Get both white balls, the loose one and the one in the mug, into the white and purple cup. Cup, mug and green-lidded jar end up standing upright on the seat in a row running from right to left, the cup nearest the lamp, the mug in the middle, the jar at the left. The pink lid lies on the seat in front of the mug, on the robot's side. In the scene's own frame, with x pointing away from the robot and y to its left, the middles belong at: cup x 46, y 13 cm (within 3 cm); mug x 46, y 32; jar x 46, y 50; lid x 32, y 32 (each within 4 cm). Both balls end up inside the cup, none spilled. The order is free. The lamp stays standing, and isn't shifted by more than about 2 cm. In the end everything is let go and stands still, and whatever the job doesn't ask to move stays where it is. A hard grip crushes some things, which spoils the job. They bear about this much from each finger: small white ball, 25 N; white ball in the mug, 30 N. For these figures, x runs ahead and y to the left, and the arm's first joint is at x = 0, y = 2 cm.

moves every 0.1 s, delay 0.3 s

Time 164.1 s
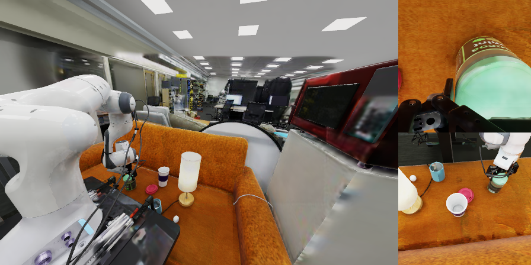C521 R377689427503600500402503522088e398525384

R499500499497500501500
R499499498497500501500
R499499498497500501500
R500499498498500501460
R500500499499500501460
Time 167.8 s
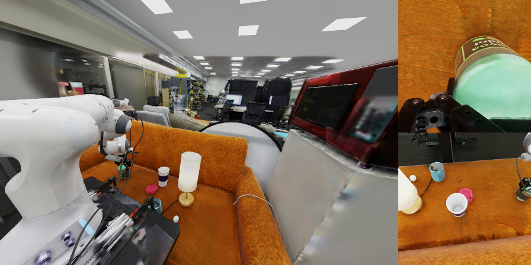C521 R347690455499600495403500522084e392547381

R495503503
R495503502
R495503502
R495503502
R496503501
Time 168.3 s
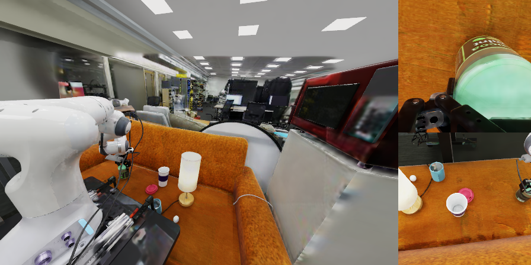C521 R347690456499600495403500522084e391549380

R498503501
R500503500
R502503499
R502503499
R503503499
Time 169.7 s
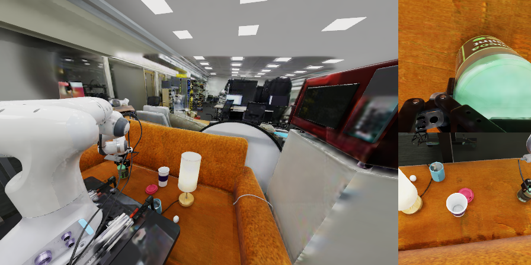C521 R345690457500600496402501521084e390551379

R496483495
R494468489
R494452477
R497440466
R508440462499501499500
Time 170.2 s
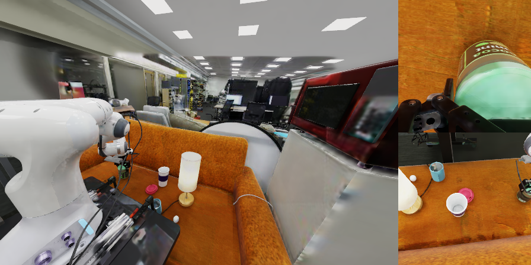C521 R345692455499600496402500522088e390550379

R520445461500502499500
R536459464501504500500
R547471467501505501500
R552483472502506502500
R551489477502506502500e523466501
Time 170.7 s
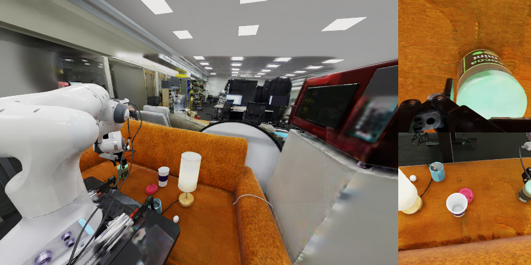C521 R344679448498600498403499526088e391532382

R547493480503506502500
R543494482503507501500
R540494483503508500500
R539494483502509499500
R538494484502509498500
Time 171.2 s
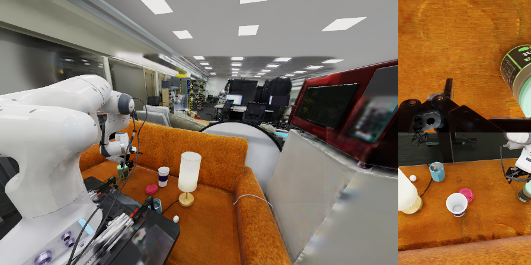C521 R365680444498600503406497534088e397524383

R538494484503510497500
R538495484503510496500
R538496483503510495500
R536496483504511494500
R535497483504511494500
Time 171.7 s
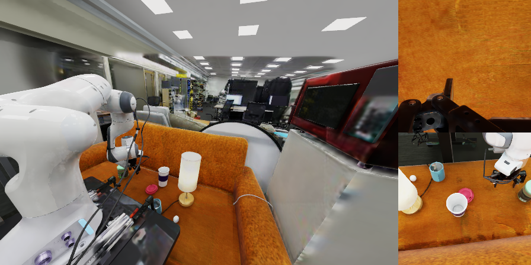C521 R381683442502600507410498545088e399523384

R535499483504511494500
R535502483504511494500
R536505483504511495500
R537507483505511495500
R537508483505511496500
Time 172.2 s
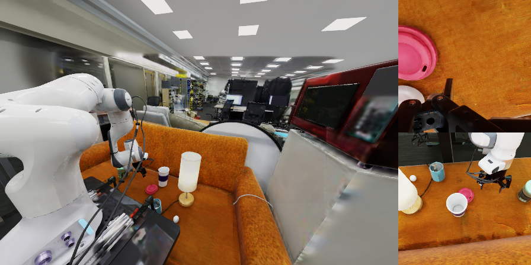C521 R399685439514598513419504558088e393525382

R538509483504511496500
R537510484504510497500
R537510485504510498500
R537511485504509499500
R535511486503509500500
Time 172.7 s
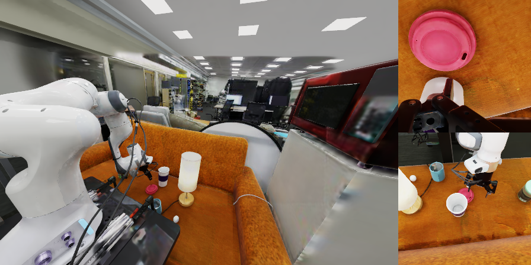C521 R416689436523596517428505569088e389530382

R524509488502507500500
R518511490501506501500
R514512492501505502500
R512512493501504502500
R511512494501504503500
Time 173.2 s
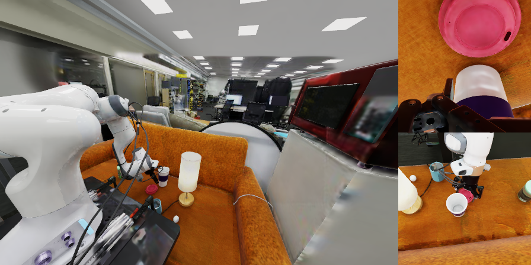C521 R430692433528594519435505576088e390536382

R506513495501503503500
R502514495500502503500
R498514496500502503500
R497514496500501503500
R496514495500501503500
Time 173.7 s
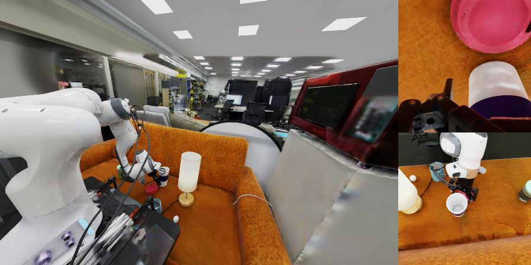C521 R436695432530594519438504579088e392540382

R496513495500501503500
R496510495500502503500
R496508495500502503500
R496505496500501503500
R496504495499501503500
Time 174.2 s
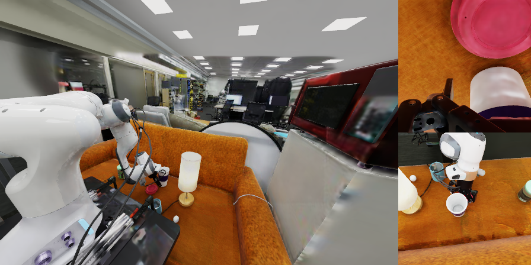C521 R436699432530593519438504579088e392543382

R496503495499501503500
R496503495499501503500
R496503495499501503500
R495502496
R496501497
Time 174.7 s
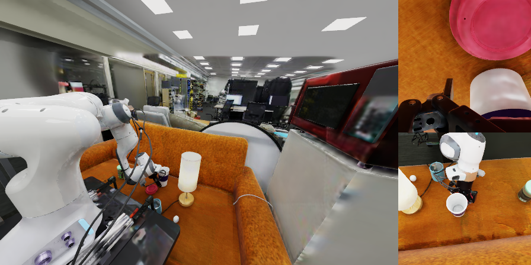C521 R436699432530593519439503579088e393544382

R497499499
R498498500
R499498500
R499498500
R500498500
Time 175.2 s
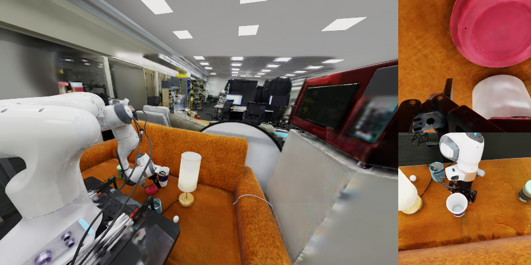C521 R435701431528594519440502580088e394544382

R500498499
hold
R500499498
R500499498
R500499498
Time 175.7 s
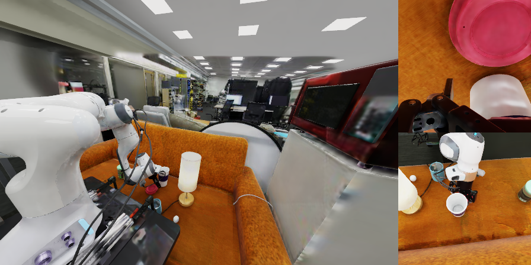C521 R435700432527594519439502579088e394545382

R499508496
R498517495
R498523495
R500526497
R502522500
R503517503
R503513504
R503510505
R500509502
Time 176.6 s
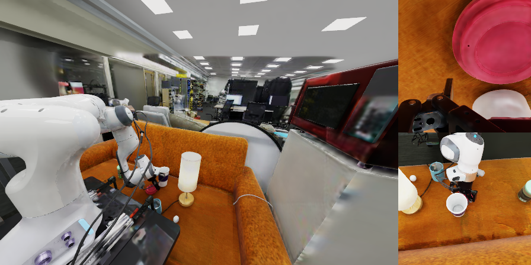C521 R433704429527595518438503579088e395547381

R497508499
R494507496
R492506495
R491504495
R491503494
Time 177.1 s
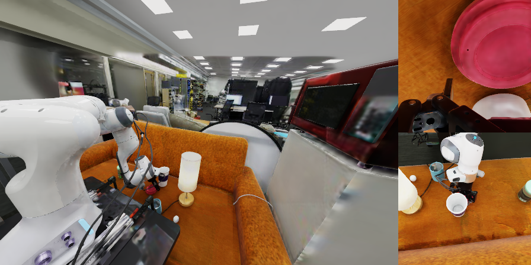C521 R433706429526595518438503579088e394548381

R492502493
R492501492
R495501492501502498500
R497500494
R499500494
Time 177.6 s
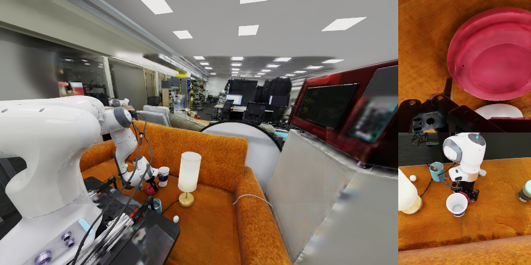C521 R430707428526595517438503579088e393549381

R499500495
R500500495
R500500495
R500500495
R501500497
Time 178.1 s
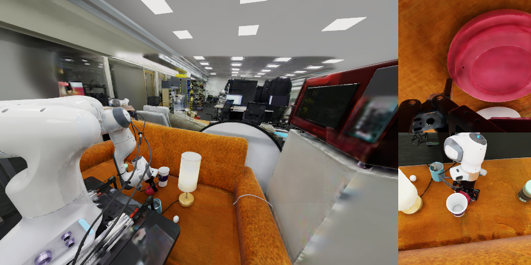C521 R429707428526595517439503579088e391549380

R502500499
R502501501
R503501502
R502500502
R502500502
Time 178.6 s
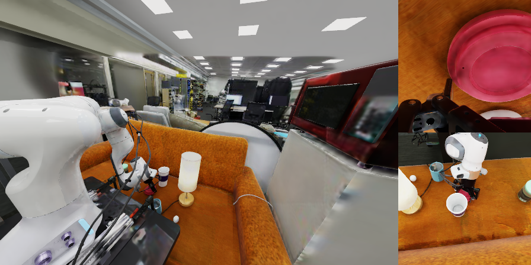C521 R428707426528594517440503580088e389549379

R500500503
R499500502
R499500502
R499500502
hold
R499500502500500500460
R499500502500500500460
R500500501500500500460
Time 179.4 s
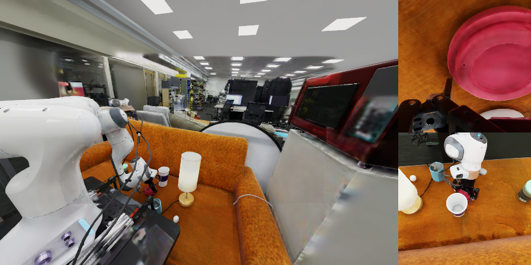C521 R429707426528594518439503580088e388550379

R500500501500500500460
R500501500500500500460
R500501500500500500460
R500489500
R500478501
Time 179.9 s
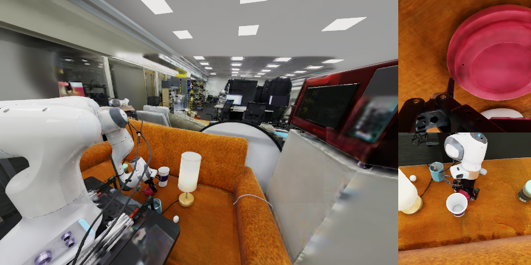C521 R429707426528594518439503580083e388549379

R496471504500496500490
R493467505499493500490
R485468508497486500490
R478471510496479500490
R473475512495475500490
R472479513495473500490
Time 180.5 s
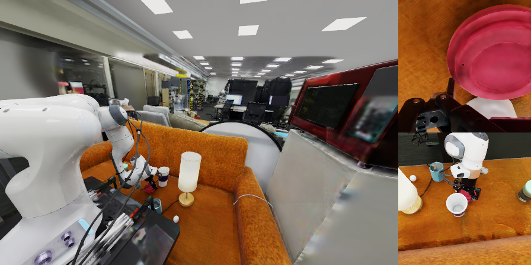C521 R428702430527594521437501578083e388546380

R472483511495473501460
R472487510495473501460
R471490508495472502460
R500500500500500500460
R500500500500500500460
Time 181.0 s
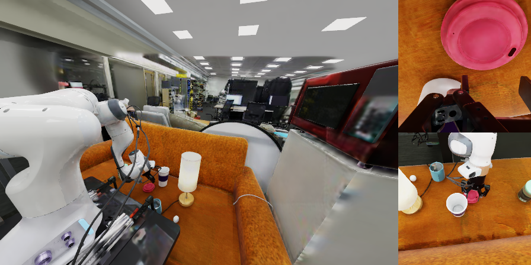C521 R417695437520595524415504553048e388540381

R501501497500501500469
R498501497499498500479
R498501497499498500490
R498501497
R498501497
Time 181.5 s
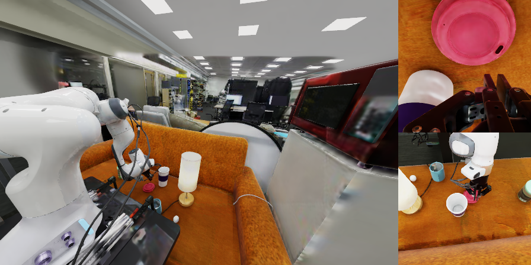C521 R415694438518595525413504548005e389539381

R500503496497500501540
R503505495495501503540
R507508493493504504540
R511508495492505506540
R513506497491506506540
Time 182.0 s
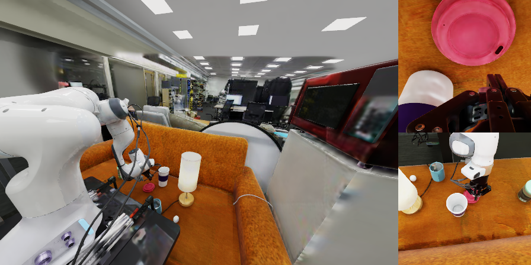C521 R415695438518595524413504549013e392538382

R513504498491506507540
R511505499491507507540
R510506498491506506536
R507509497492505505526
R505512496493504504517
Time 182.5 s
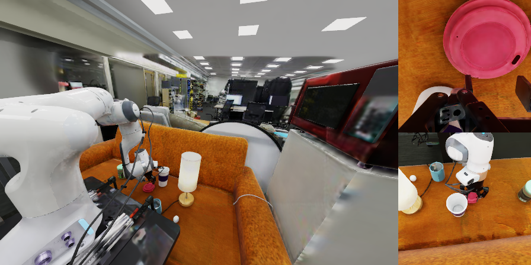C521 R420699435512598514417503555061e405538384

R501516497495502502507
R499520497496500501500
R497523497
R497524497
R499519498
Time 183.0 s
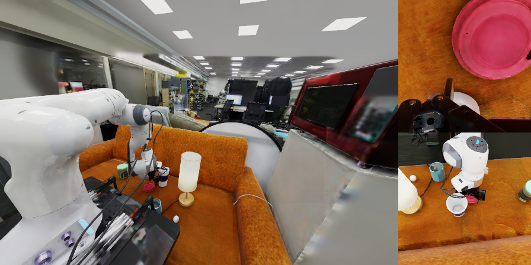C521 R423702435508599506420503560088e417539384

R500513499
R501508499
R501504500
R501503499
R499503496
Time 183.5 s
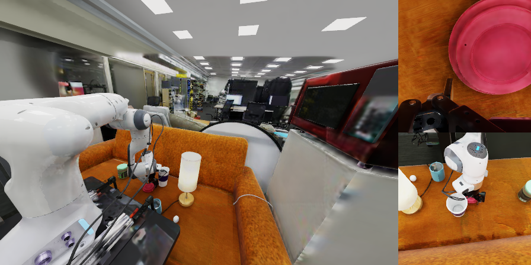C521 R422708435508599506420503560088e417544384

R496503493
R494502491
R493501489
R494500490
R493499489
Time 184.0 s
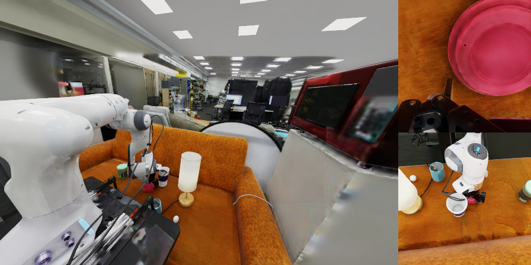C521 R421708434508600505420504559088e417545384

R492498488
R492497489
R493497490
R495496492
R496496492
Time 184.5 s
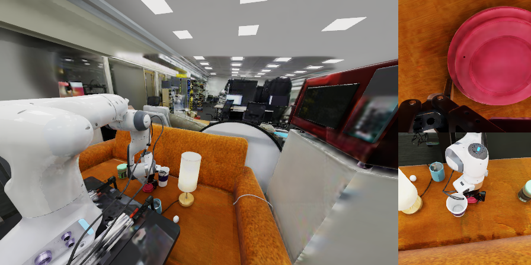C521 R420709432508600504419504559088e417545383

R497496492
R497496492
R498496493
R498496494
R500496497
R502497500
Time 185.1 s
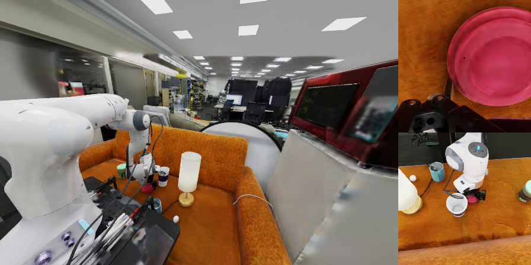C521 R419709431507600505419503559088e416545384

R503497502
R503498503
R502499503
hold
hold
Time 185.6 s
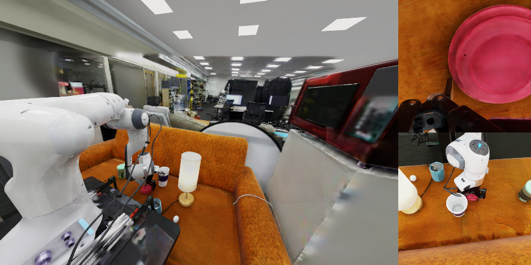C521 R419708430508600504420504559088e414544384

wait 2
R499501499
R498501498
R497501497
R496501496
R496501496
R496501496
R496501496
R496500497
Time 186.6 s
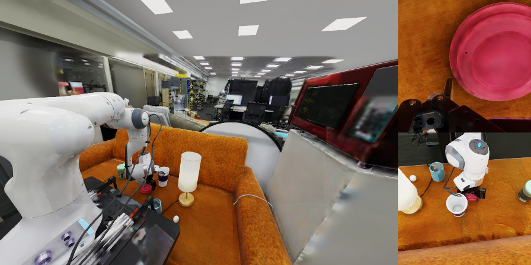C521 R419708429508600504419504559088e414543384

R496500498501500500460
R497500498501500500460
R498500499500500500460
hold
hold
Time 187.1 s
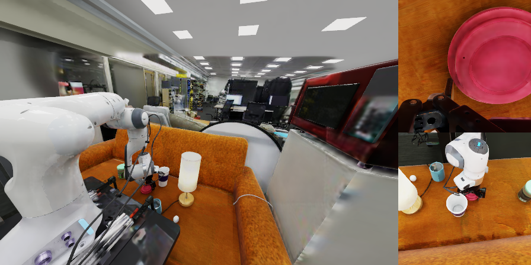C521 R418708429508600505420503559087e414543384

hold
R498488500
R498475500
R493469499500496500490
R489466497499493500490
R477472492498486502490
R468479488497480503490
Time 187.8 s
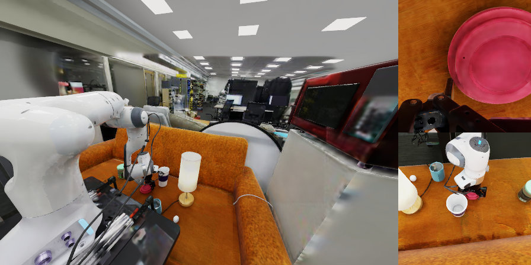C521 R417706429507600505419503559086e413541384

R460487485497476504490
R456492484496474504490
R455495485496472504490
R455497486496472504490
R457498486496472504490
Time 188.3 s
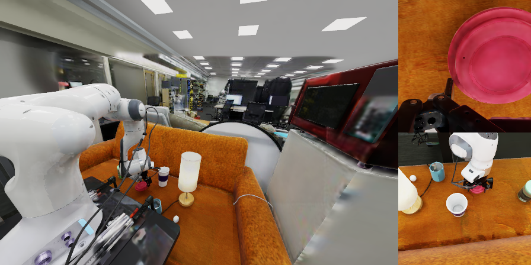C521 R405698425504600504408502539086e409533385

R459499486495472504490
R460499486496472504490
R460499486496473504490
R462500486497474504490
R465502487497475504490
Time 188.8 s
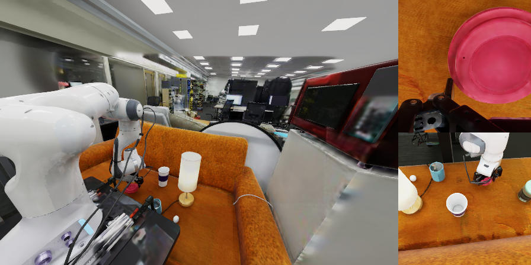C521 R387698418498600499400498505086e406532385

R476503492498482503490
R481508494499485502490
R485512496499487502490
R488513498499490502490
R492517502500493501490
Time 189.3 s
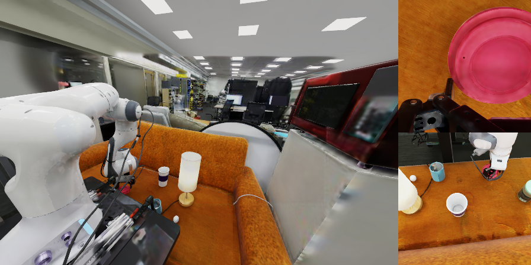C521 R374698412494600495403493479086e405533385

R495519507500495501490
R497520509501496501490
R498517510
R498517511
R498516511
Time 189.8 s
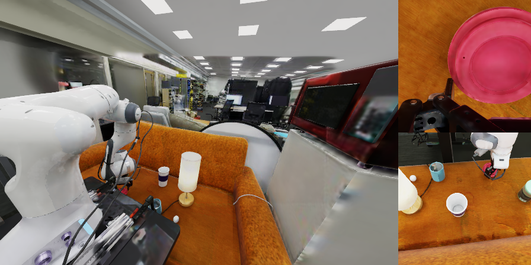C521 R371701408493600494405492471086e404535384

R498516511
R498517511
R498515511
R498512511
R498510511
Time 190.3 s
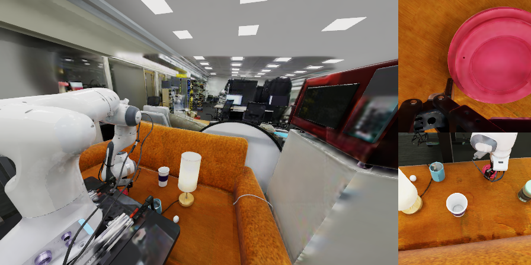C521 R371705408493600494405492470086e404539384

R498508511
R498507510
R498506510
R498506508
R499505505
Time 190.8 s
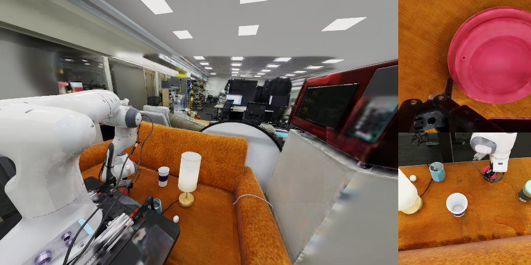C521 R371706409493600494405492470086e404541384

R500503503
hold
hold
hold
hold
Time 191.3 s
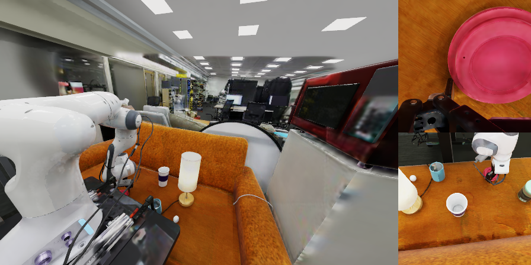C521 R370708411493600495405492469086e405543384

hold
hold
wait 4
R502500499500500499514
hold
R500500503
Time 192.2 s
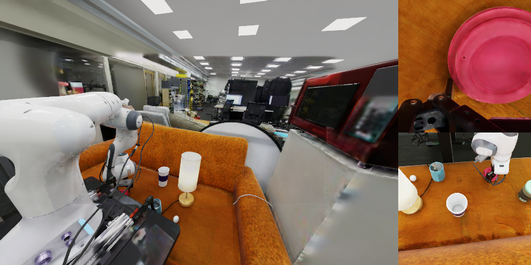C521 R370708411492600494405491469086e406543384

R499500507
R497486512
R496472515
R503458518
R513446520498500499500
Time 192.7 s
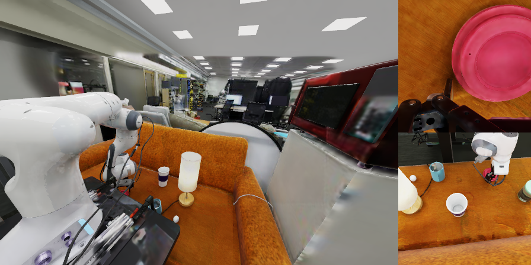C521 R371708413493600495405492469088e406542384

R531440520497500497500
R545437518497500496500
R554438515497500496500
R557439512497499496500
R556441509497499496500
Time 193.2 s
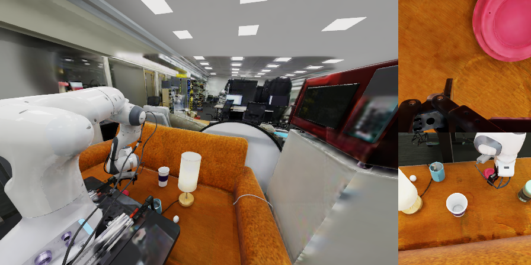C521 R378695424496600495405495469088e413533384

R555442509497499495500
R554443509497499495460
R553443509497499495460
R553444510498499497460
R552445510499500497460
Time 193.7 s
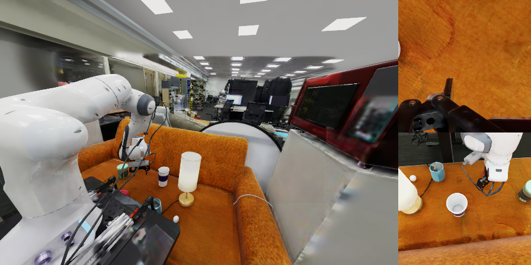C521 R402678434502600494405500469084e427518382

R547451508499500499470
R541456505500500500480
R529466502500499501490
R519475499
R510482497
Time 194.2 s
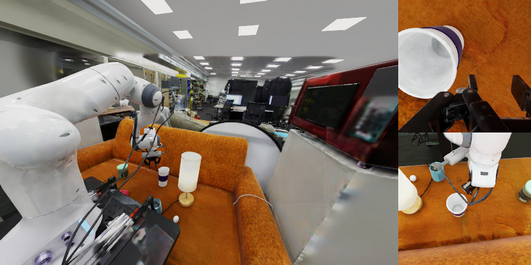C521 R424662442506600493405503469033e437508377

R503486496
R498491496
R496495496
R496498496
R497500496
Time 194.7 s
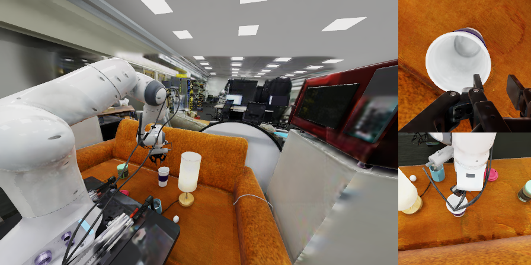C521 R432659443505600493405502468033e442505375

R497503496
R497503497
R498501498
hold
R499498501
R499498502
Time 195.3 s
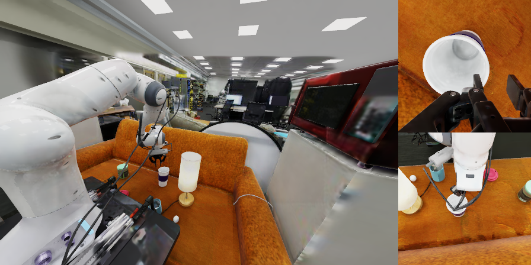C521 R431660442504600492405502468033e442505375

R499498502
R499498502
R499498502
R499498502
R499498502
R500498501
R500498501
R501498500
R501498500
R502498499
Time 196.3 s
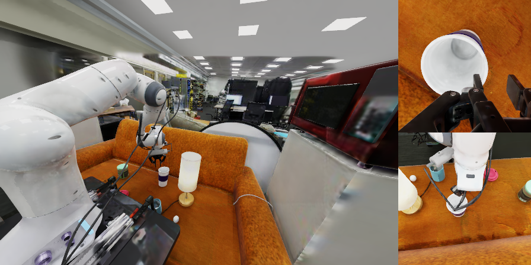C521 R431660442504600493405502468033e442506375

R501499499
hold
hold
R499500498
R501510498499501500500
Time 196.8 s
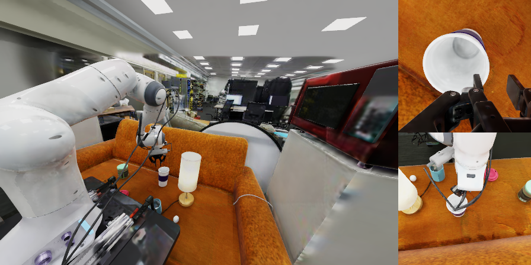C521 R431660442505600493405503468033e441506375

R503520498497502501500
R503528498497502501500
R502533499497502501500
R501529502
R500527504
R499524505
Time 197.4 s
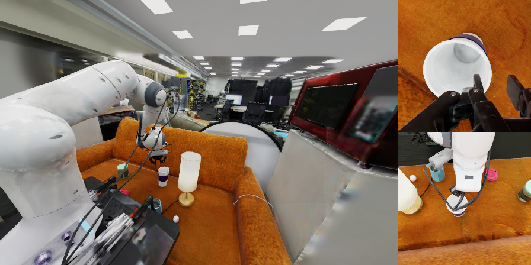C521 R433663440506599491405503469033e441508376

R500522505
R499519505
R499518505
R499518506
R499518505
